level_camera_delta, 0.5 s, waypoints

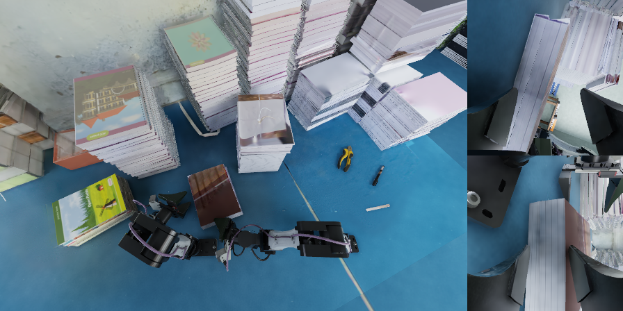R -90 877 94, -93 31 20, -20 -87 45, 53. L -245 859 210, 42 29 86, -1 -94 33, 87. Camera 921, -2 89 45, 100 2 0

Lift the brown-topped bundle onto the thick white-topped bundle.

R493496514500499501499 L500500500500500500499
